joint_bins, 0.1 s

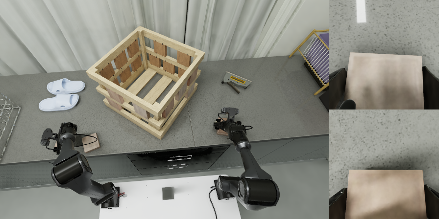R joints -10 69 -38 -7 26 13, 298 -341 34, 58 -15 -80, -23 -97 1, 77. L joints 26 94 -58 44 45 -90, 264 546 16, 6 60 -79, 100 -10 1, 77. Camera -88 1 882, 51 -2 -86, -7 -100 -2

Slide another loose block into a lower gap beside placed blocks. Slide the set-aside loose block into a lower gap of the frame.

128 128 128 128 128 128 152 128 128 128 128 128 128 152
